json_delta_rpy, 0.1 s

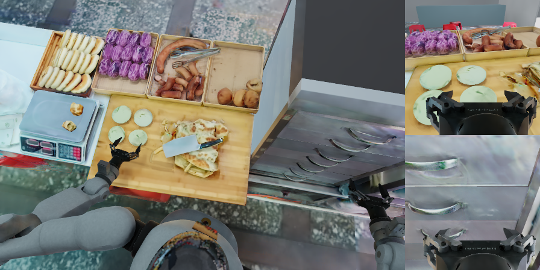R 488 -464 310, 85 20 -49, 23 -97 0, 101. L 307 484 91, 90 9 -43, 10 -99 0, 101. Camera 95 13 1254, 31 14 -94, 42 -91 0

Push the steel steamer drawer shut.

{"left": {"position": {"x": -2.5, "y": -0.6, "z": 8.0}, "grip": 1.00}}
